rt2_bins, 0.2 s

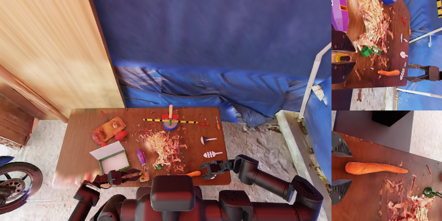R 204 -224 56, -8 49 -87, 99 16 0, 45. L 193 196 91, 23 -87 -45, -97 -24 -3, 19. Camera 64 8 1268, 45 1 -90, -1 -100 -1

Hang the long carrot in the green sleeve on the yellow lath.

0 128 128 128 128 128 128 148 137 117 139 137 130 106 208
